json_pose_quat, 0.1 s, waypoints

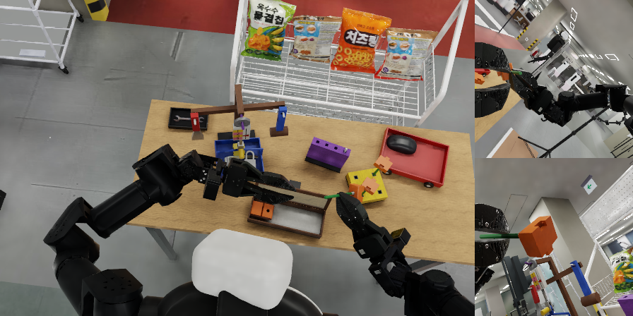R 349 -236 299, 73 63 26, -13 50 -86, 7. L 335 -100 337, -15 -98 -12, -72 19 -66, 21. Camera -8 16 1328, 39 2 -92, 9 -100 2
{"right": {"position": [0.349, -0.236, 0.299], "rotation": [0.781, -0.477, 0.375, -0.148], "gripper": 0.007}, "left": {"position": [0.335, -0.100, 0.337], "rotation": [0.314, 0.252, -0.706, 0.583], "gripper": 0.021}}

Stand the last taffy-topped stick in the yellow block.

{"right": {"position": [0.378, -0.333, 0.259], "rotation": [0.660, -0.658, 0.264, -0.249], "gripper": 0.000}, "left": {"position": [0.324, 0.020, 0.327], "rotation": [0.313, 0.258, -0.707, 0.580], "gripper": 0.022}}
